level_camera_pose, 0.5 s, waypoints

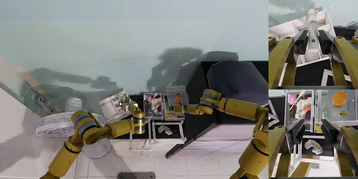R 279 1040 449, -16 90 41, 99 15 5, 34. L -64 1081 522, -26 78 57, 96 15 24, 22. Camera 1273, 1 87 50, 100 -1 0
R570760362484590541599515505034 L484770380474578557596515524022

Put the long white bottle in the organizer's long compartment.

L459767375469591525584515552012
